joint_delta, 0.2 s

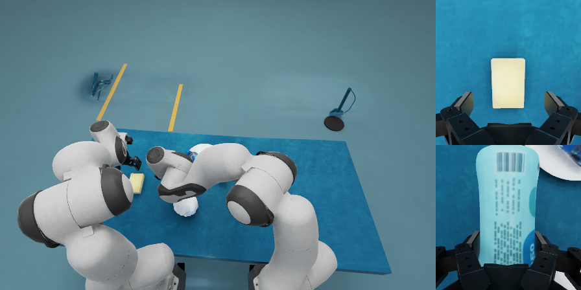R joints 29 26 22 -115 -29 142 31, 417 213 104, 17 -2 -99, -8 -100 0, 59. L joints 20 4 1 -138 -1 142 -22, 461 428 143, 0 -1 -100, -2 -100 1, 85. Camera -84 -15 1134, 57 1 -82, 1 -100 -1

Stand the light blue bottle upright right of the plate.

R498495503501504497495483 L500500500500500500500501
